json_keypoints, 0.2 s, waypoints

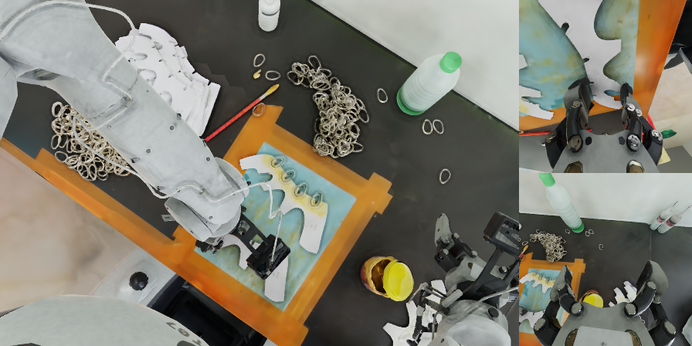R 455 -231 211, 80 15 -57, 18 -98 0, 120. L 215 80 20, -13 -14 -98, -99 7 12, 49. Camera 237 13 927, 12 10 -99, 62 -78 0
{"right": {"points": [358.6, -249.2, 280.1, 442.4, -162.4, 211.1, 468.0, -300.3, 211.2]}, "left": {"points": [230.3, 96.1, 138.1, 181.0, 82.1, 24.2, 249.4, 77.3, 16.1]}}

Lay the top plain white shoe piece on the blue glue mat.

{"left": {"points": [230.3, 96.1, 138.1, 199.2, 80.8, 22.0, 231.1, 78.6, 18.2]}}
